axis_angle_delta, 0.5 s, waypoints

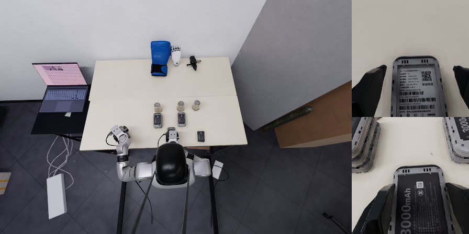R 253 4 24, 85 4 -53, -1 -100 -9, 56. L 281 372 54, 65 49 -58, 61 -80 0, 73. Camera 0 -15 1006, 35 -2 -94, -6 -100 0

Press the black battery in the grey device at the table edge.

right position: -0.4 0.4 0.3; rotation: -0.81 0.59 0.02 6.9; gripper: 2.2
left position: 0.0 0.0 0.0; gripper: 7.3
